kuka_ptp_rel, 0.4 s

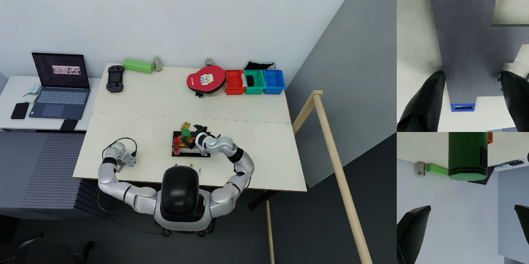R joints -63 -45 23 -19 -71 -67 39, 319 1 243, 60 62 -50, -72 69 -1, 81. L joints -42 73 -57 31 32 -26 -59, 273 368 12, 11 25 -96, -90 43 0, 51. Camera -155 -40 1126, 48 0 -88, 3 -100 2

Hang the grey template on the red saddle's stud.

R: PTP_REL {A1 -1.15, A2 -0.69, A3 -0.04, A4 3.79, A5 9.45, A6 1.06, A7 1.70}
R: GRIP(43.7)
L: PTP_REL {A1 -1.17, A2 1.92, A3 1.17, A4 0.01, A5 -4.52, A6 -2.49, A7 -2.62}
L: GRIP(9.6)
